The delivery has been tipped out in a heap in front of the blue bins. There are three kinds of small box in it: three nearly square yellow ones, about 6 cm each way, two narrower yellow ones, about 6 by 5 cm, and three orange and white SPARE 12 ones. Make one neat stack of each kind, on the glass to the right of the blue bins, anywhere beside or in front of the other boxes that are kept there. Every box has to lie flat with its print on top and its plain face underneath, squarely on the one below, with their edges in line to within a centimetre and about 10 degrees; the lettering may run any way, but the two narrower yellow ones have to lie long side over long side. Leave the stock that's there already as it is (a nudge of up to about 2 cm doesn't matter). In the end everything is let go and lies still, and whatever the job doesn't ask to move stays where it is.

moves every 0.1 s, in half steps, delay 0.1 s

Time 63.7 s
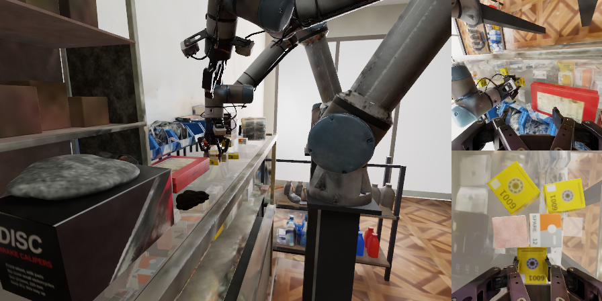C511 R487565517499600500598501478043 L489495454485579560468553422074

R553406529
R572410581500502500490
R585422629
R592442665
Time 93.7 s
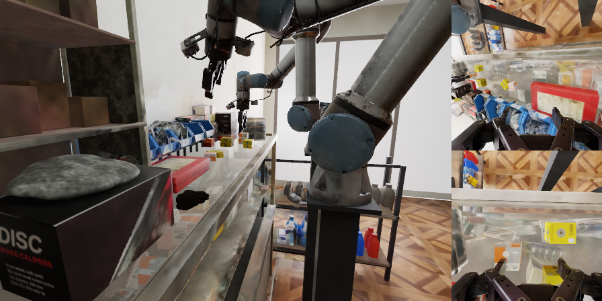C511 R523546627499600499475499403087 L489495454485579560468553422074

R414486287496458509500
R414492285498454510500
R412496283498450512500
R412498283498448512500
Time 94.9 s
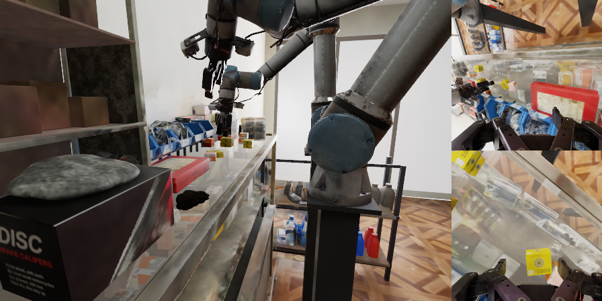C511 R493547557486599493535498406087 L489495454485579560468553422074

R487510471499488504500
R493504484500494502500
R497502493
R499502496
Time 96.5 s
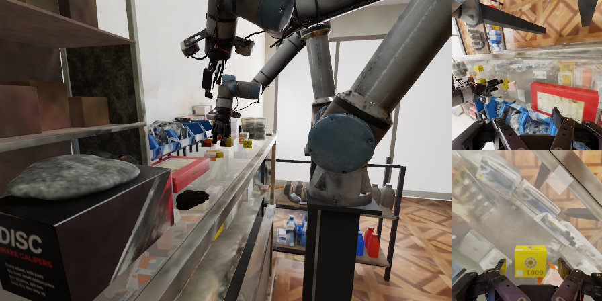C511 R490557550484598492542499409087 L489495454485579560468553422074

R493544496
R494536499
R494530499
R496520499502502500460
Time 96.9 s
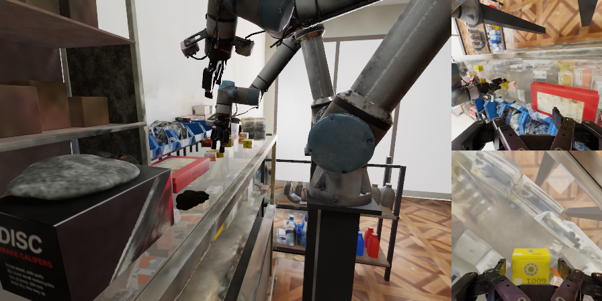C511 R489564550485598492542499409087 L489495454485579560468553422074

R498512500502502500460
R500506500502502500460
hold
R500500500500500500460
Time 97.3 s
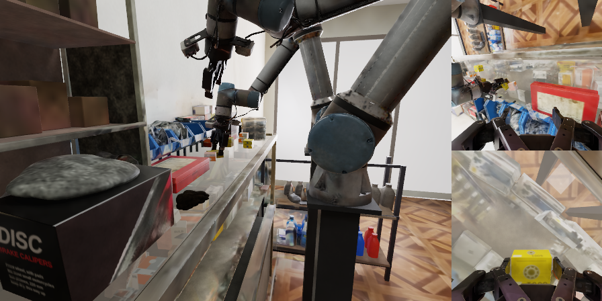C511 R489565550484598493542500409068 L489495454485579560468553422074

R500500500500500500460
R502502500500500498460
R502502500500500498460
R504480511500500498460 L498512518496500499500
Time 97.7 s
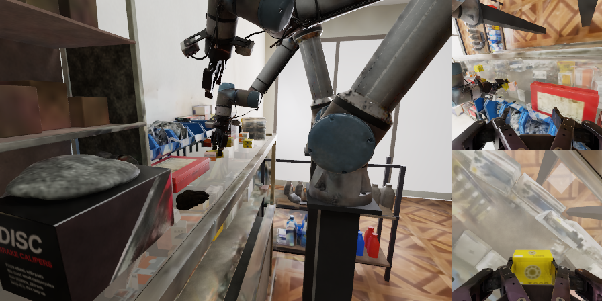C511 R488565550484598493541500409060 L489495454485579560468553422074

R508458522 L499522536492498498500
R518436565500514498490 L497546577484494497500
R522414606500530500490 L497566607478492496500
R532410649500542500490 L495582640474488495500
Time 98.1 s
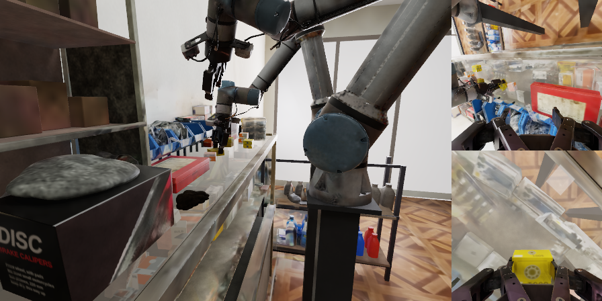C511 R490560554485599493539500408058 L489499459485581556469550419074

R538412681500552500490 L495594660471486494500
R544420700500556500490 L496600675468484496500
R548424711500558500490 L497606681466484495500
R549432718500558500490 L496606685466484497500
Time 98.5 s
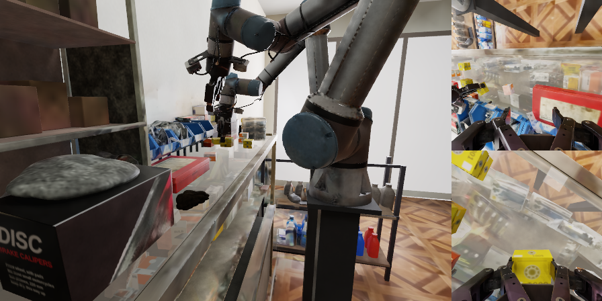C511 R494551576484599497518499402059 L488510478485588544475540412074

R550434722502560500490 L496606687464484497500
R548446713502558500490 L496608685464484497500
R545454705502558500490 L496610685464482497500
R538474669502552502490 L497614683464482499500
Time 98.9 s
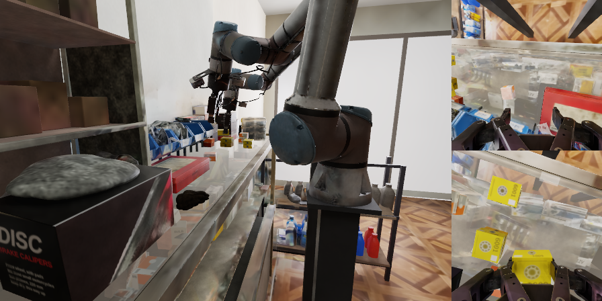C511 R500544602484599501494500400059 L487523501484594530482527405074

R530492636500548502490 L495618680462482499500
R521500592500534502490 L494616666464482499500
R513504558500522502490 L495612652464482499500
R506502532500512500490 L493600619467484500500
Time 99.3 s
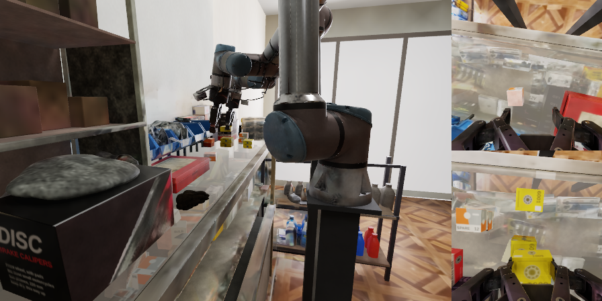C511 R503543617484599504476500403059 L486537521483598513490512401074

R503500517500506500490 L494588591472486499500
R500498510 L495564556480490500500
R501498506 L497542534488494500500
R499498504 L498524518494498501500
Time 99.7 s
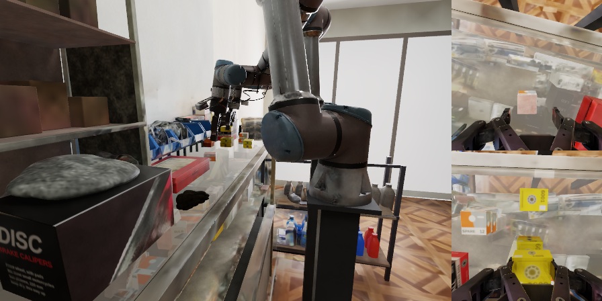C511 R504543619484599504474500403058 L485545531483598503495502400074

L500512508
L501506504
hold
hold
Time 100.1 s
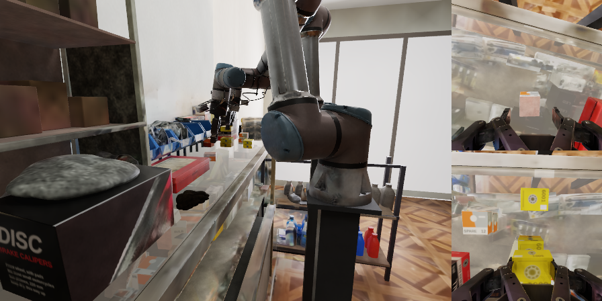C511 R504543619484599504473500404058 L485548532483598500496500400074

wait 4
R500516498 L494518501
R500530498502500502490 L489540502
R500542498 L485564501
R502550498 L482582498
R500546498 L484578499
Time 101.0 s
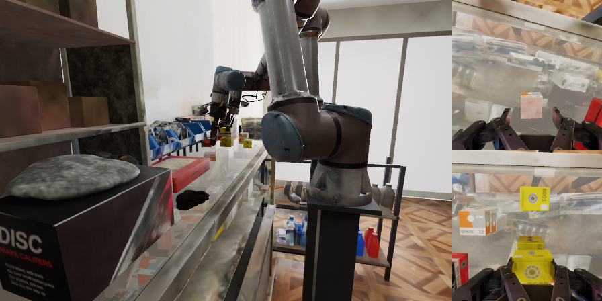C511 R504545619483599505474500404058 L485551533482598501495500400074

R500540498 L486570497
R500532500 L491556496
R500526500 L493546496
R500518500500500500524 L495538497
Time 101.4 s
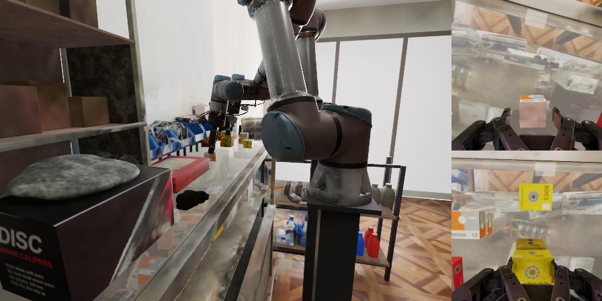C511 R504550619483598505474500404058 L483560533482598501495500400074

R500512500500500500524 L495532497
R500508500500500500524 L496522497500498500460
R500504500500500500524 L496514497500498500460
R502502500500500500522 L499508496500498498460
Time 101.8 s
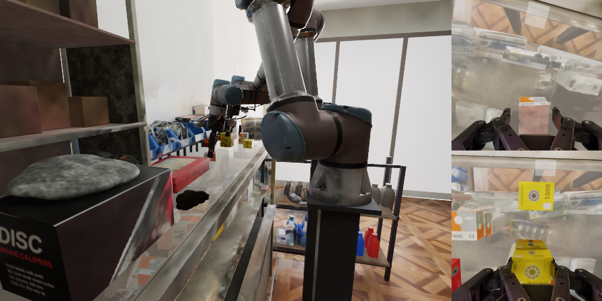C511 R504552619483598505474500404068 L482564534482598501496500400074

R502502500500500500505 L499504496
L499504496500500498460
L501502496500500500460
L500502498500500500460
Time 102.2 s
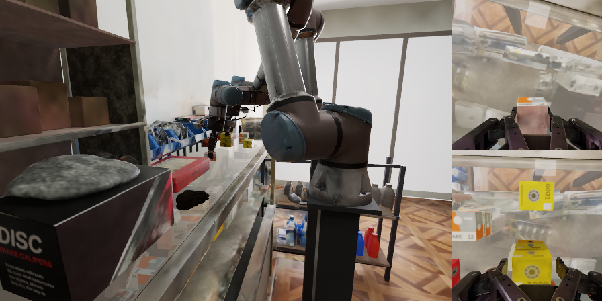C511 R504553619483598505474500404082 L482564533483598501496500400049

L500502498498500500460
hold
hold
hold
hold
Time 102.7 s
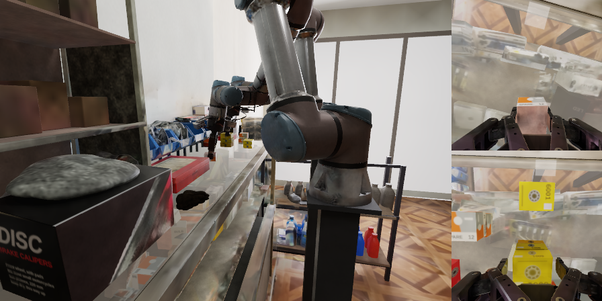C511 R504553619483598505474500404082 L482564533483599500496500400049

hold
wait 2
R502476498 L500478500
R507452497 L500458500
R506432479476506495494 L509436508525504509490
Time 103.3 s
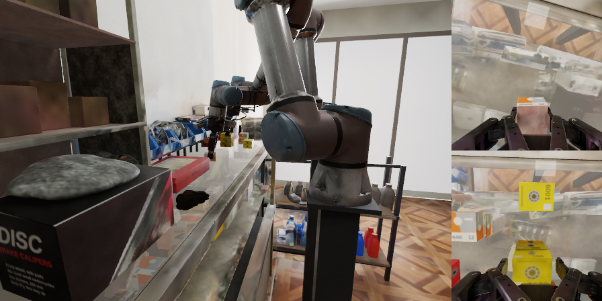C511 R504551619483598505474500404082 L482564533483599500496499400049

R507420463453512491494 L515416517546508517490
R503412435426520481494 L529398528570512526490
R499404412409524476490 L540384536585514533490
R495398391398526468500 L549372542595516537490
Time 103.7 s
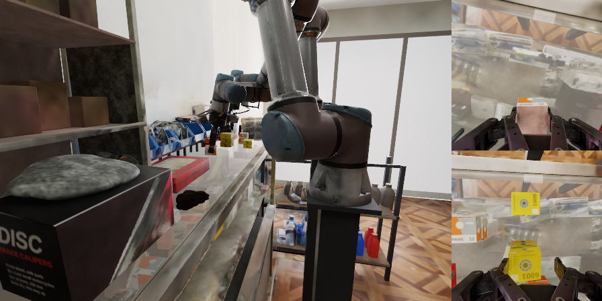C511 R505542613488598485468481407076 L484554535476595520492519402049

R492394376393528463500 L557364544599516538490
R491390368392526456500 L561360545599516538490
R489388361391524452500 L563360543599516536490
R489388359392520446500 L563360543597516535490
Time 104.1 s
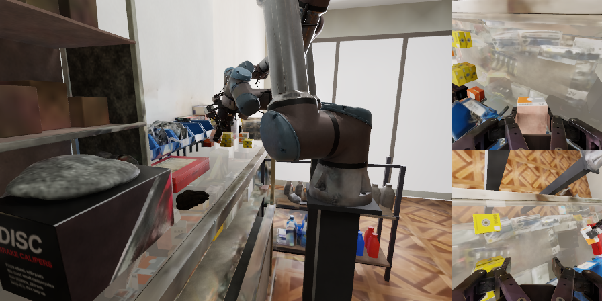C511 R504532600497586449456453424072 L489541541466578553482550415049

R487388359395516443500 L561362541595516535490
R487390357396512437500 L561362541597518537490
R487392359399508435500 L561360541597518537490
R489400367405502436500 L553366539593516535490
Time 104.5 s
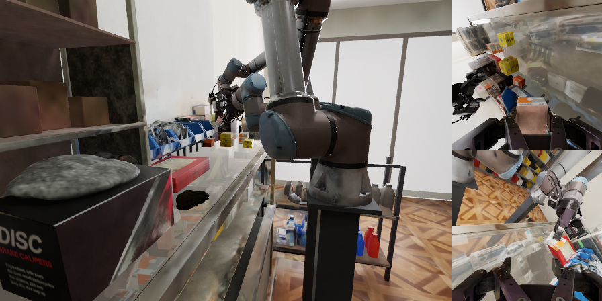C511 R503518583509554417438437452072 L496524547461545581467575443049

R491406378410498439500 L548376536589516534490
R493424401425496448500 L535396529574512527490
R497440422439496457500 L526418522561510522490
R498462449459496470500 L518446514542508516490
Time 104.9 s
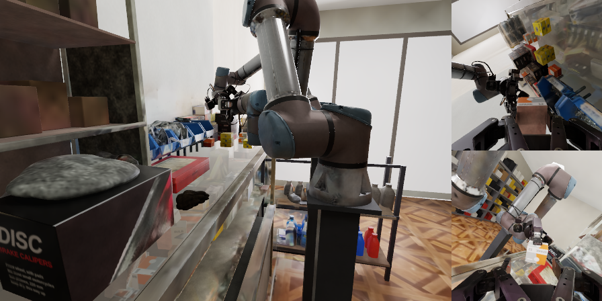C511 R502506567519512403421442478072 L502508553463504593452585478049

R498478469475498481500 L511466506527504509490
R499490484486498489500 L507482504515504507490
R499496494493500495500 L504490501507502504490
L504494501
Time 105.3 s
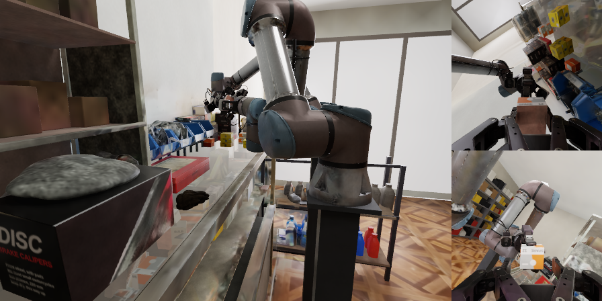C511 R502503563520501402417447482072 L503504554465493593449585488049

L502496500
hold
hold
hold
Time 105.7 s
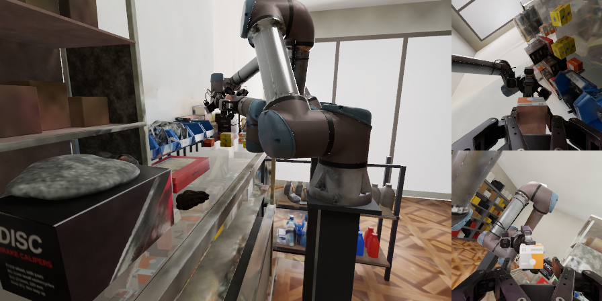C511 R502503563520500402417447483072 L504504554466491593448585489049

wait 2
R500502482
R501502464500498500500
R505502442
R510498427
R512498429
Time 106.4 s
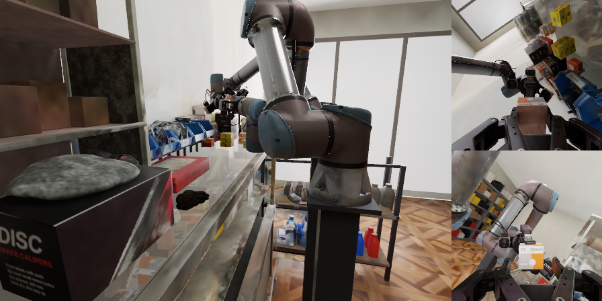C511 R502504558520499402417447483072 L504504554466491594448585489049

R512498437
R510498451
R509498463
R507498475500500500460
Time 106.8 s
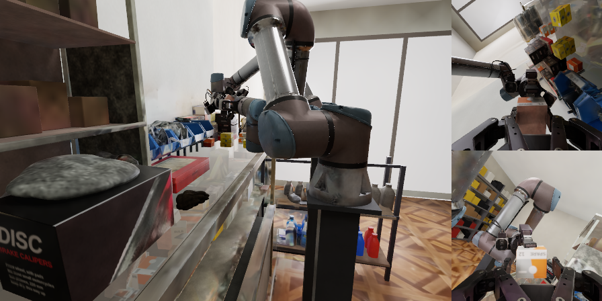C511 R503504552521499402417447483072 L504504554466491594448585489049

R505498485500500500460
R504498491500500500460
R501498494
R501498496500500500460
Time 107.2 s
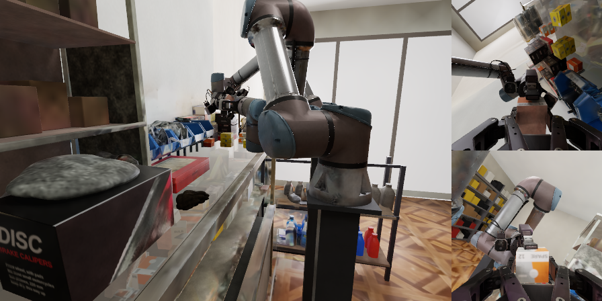C511 R504504550521499402417447483053 L504504554466491593448585489049

R500498498500500500460
R500498498498500500460
R500498498498500500460 L500500500500500500522
L502500500500500500522
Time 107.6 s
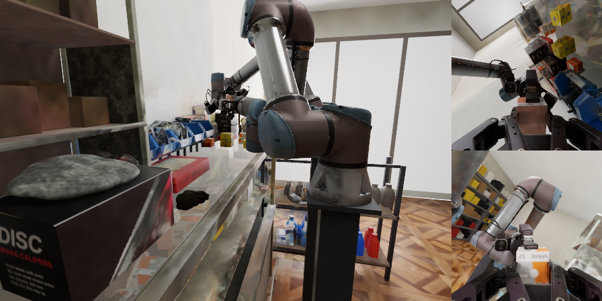C511 R504504550521499402417447483046 L503504554466491593448585489049

L502502500500500500522
L502502500498500500522
R496500520 L502502500498500500521
R492500541
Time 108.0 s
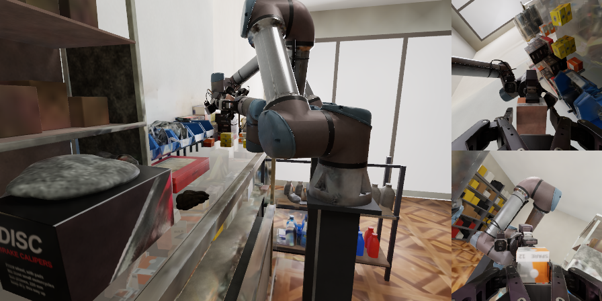C511 R504504549521499402417447483046 L504504554465491593448585489070

R493508586520500490490 L503498476
R496516624542500482490 L505496452
R509530659567504472490 L509492402
R521540682584508466490 L513488360
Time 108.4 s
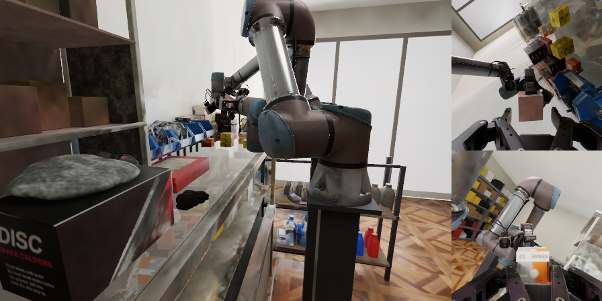C511 R503505560521507403415453478046 L504504550465492593448585488070

R535548694595516464490 L514484334
R544556702601522463490 L517482320
R551560706603528463490 L516484338
R557564705605534466490 L513486360
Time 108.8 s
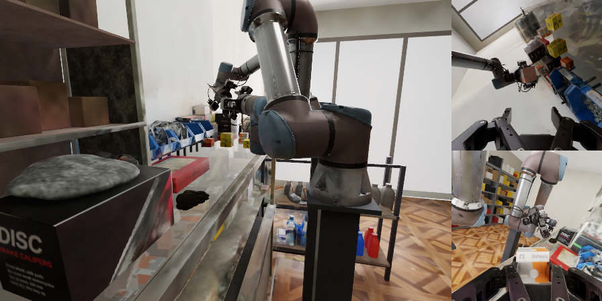C511 R507511583519542411408477469046 L506502530465492593448585488070

R560566701604540468490 L511490404
R562568700603544471490 L506492440
R563570696602550477490 L504496468
R564570692602554481490 L501496484
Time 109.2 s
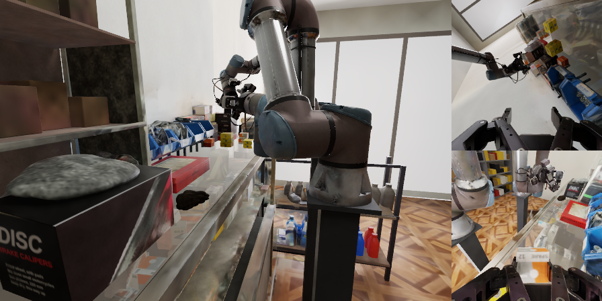C511 R514520607515574434402501480046 L507501519465492593448585488070

R563572686600558487490 L502498492
R563572678600560491490 L501498496
R557570658592560498490
R550568638585556503490
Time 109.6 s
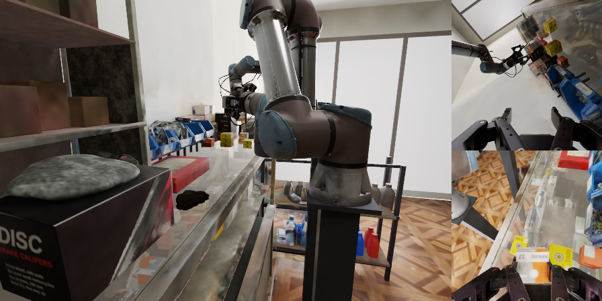C511 R522530629507594467401510505046 L507501518465492593448585488070

R539558601570548506490
R528550573558540507490
R520532545540528506490
R511520525524518503490
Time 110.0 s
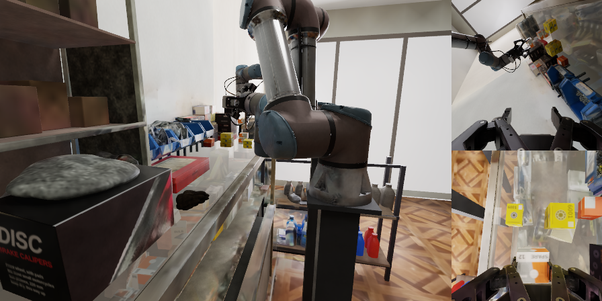C511 R526537640502600494404503526046 L507501518465492593448585488070

R507510514514510503490
R503504507506504501490
R501500504
hold
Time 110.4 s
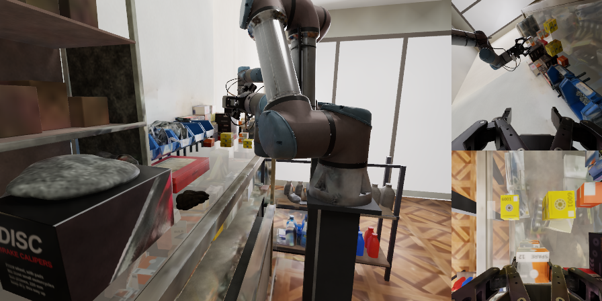C511 R527538642501600499405501530046 L507500518465492593448585488070

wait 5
R502518500
R504538503502500500490
R504546503
R504552503
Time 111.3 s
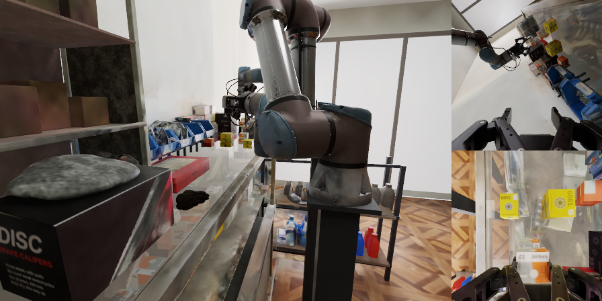C511 R527540643500600500405500530046 L507501518465492593448585488070

R502546500
R502540500
R500528500500500500524
R500520500500500500524
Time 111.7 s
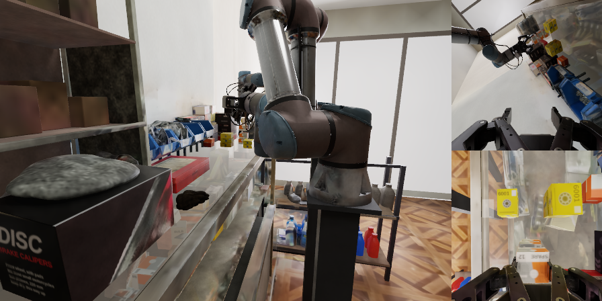C511 R527545643500600501405500530046 L507501518465492593448585488070

R500512498500500500524
R500508498500500500524
R500506498500500500523
R500506498500500500506
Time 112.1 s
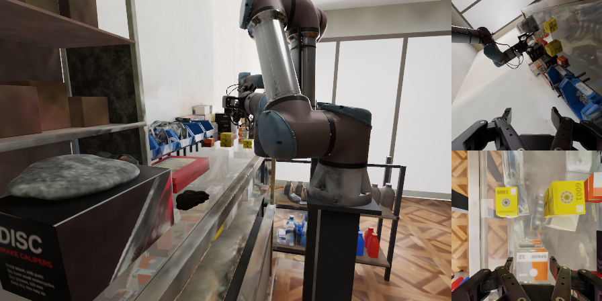C511 R527546643500600501405500530070 L507501518465492593448585488070

R500504498
hold
hold
hold
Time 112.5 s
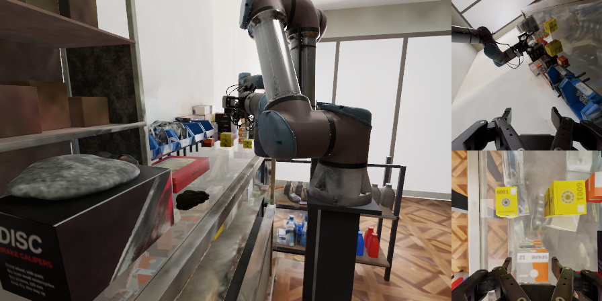C511 R527547643500600501405500530070 L507501518465492593448585488070

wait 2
R500478500
R500456500
R500408502
R500368502
R500342502
R500330502
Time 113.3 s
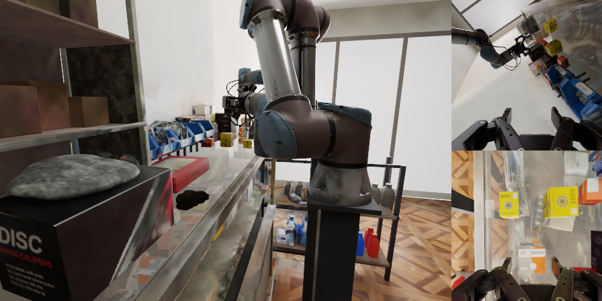C511 R527536643500600501405500530070 L507501518465492593448585488070

R500348500
R500368500
R500408500
R500440500
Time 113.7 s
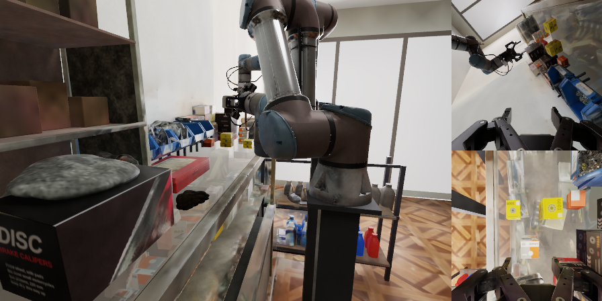C511 R527520643500600501405500530070 L507501518465492593448585488070

R500466500
R500480500
R500490500
hold
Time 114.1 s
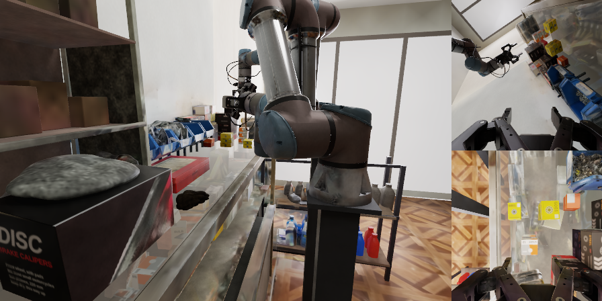C511 R527514643500600501405500530070 L507501518465492593448585488070

hold
R500506500
R500506500
R500506500
R500506500
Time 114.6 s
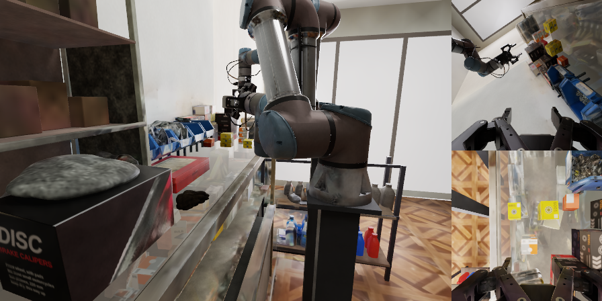C511 R527514643500600501405500530070 L507501518465492593448585488070

R500504500
hold
hold
hold
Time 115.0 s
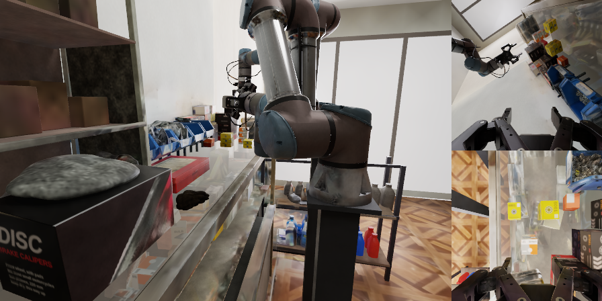C511 R527514643500600501405500530070 L507501518465492593448585488070

hold
hold
hold
hold
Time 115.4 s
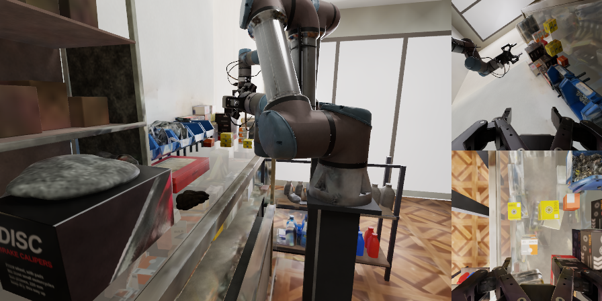C511 R527514643500600501405500530070 L507501518465492593448585488070

hold
hold
hold
hold
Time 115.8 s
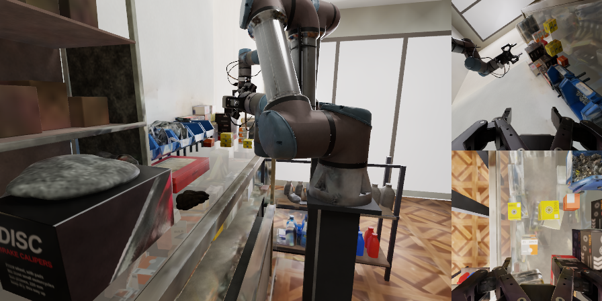C511 R527514643500600501405500530070 L507501518465492593448585488070

hold
hold
hold
hold
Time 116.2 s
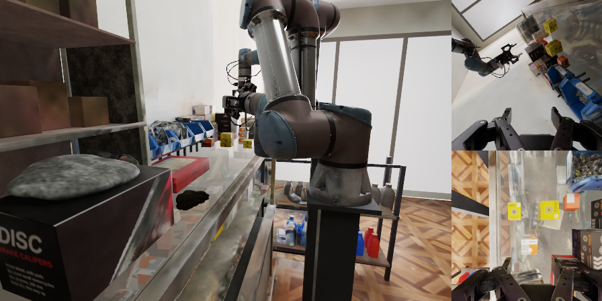C511 R527514643500600501405500530070 L507501518465492593448585488070

done
